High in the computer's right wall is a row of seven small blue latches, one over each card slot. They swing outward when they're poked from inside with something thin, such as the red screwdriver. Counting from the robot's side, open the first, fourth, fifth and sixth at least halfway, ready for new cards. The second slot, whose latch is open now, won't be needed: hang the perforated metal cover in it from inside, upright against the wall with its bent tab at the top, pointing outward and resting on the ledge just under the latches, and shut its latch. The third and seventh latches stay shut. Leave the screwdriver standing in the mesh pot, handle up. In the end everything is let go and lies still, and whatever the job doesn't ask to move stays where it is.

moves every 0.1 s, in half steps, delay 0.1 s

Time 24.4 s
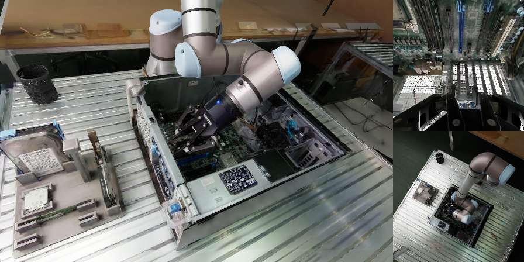C547 R502597323431564467543500410034

hold
hold
R499498498500500500465
R498500497500500500465
R495500496500500500466
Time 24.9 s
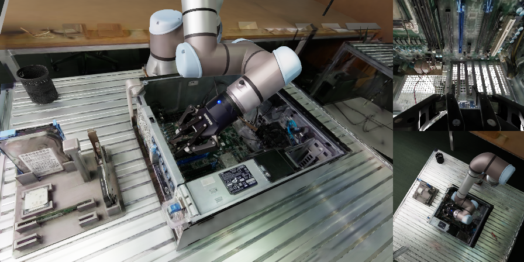C547 R502597323431564467543500410026

R495500496500500500482
R496500498
R496502498
R495502496
R494502499
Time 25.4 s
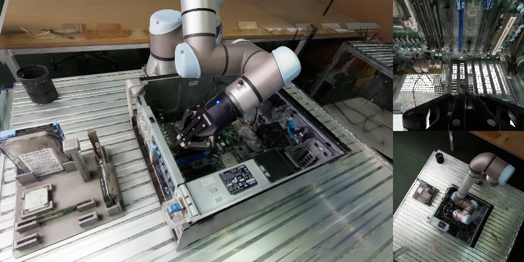C547 R501597323430564467543500410000

R494502499
R494502499
R496500498
R496502498
R494502499
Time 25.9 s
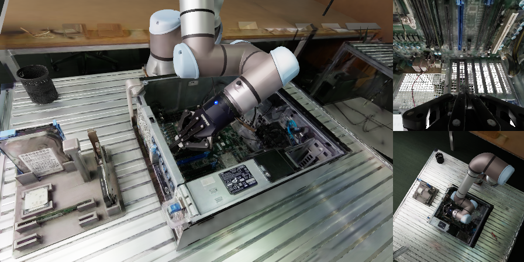C547 R500597322430564467543500410000

R494502499
R494502499
R496502498
R494502499
R494502499
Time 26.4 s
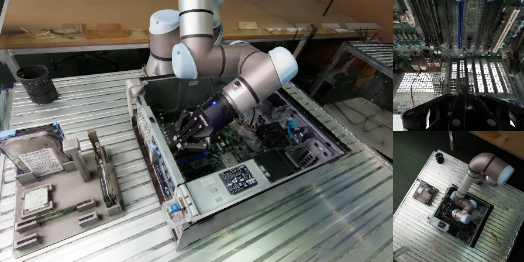C547 R499597322430564467543500410000

R494502499
hold
R500500500
hold
R501500502
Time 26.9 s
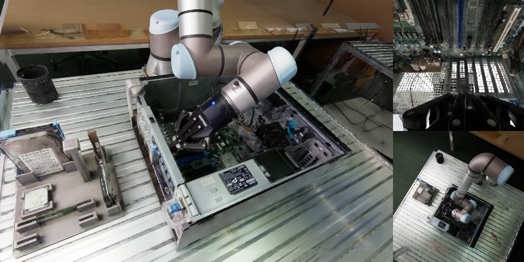C547 R499597322431564467543500410000

hold
R515468507
R529438513
R527444510
R511476505
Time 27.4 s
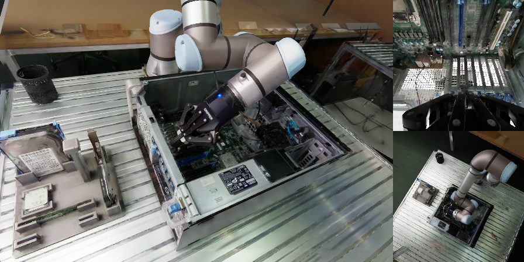C547 R502591323431564467543500410000

hold
hold
R500494500503500493500
R500486500507500485500
R501466502515500467500
R501452502523500454500
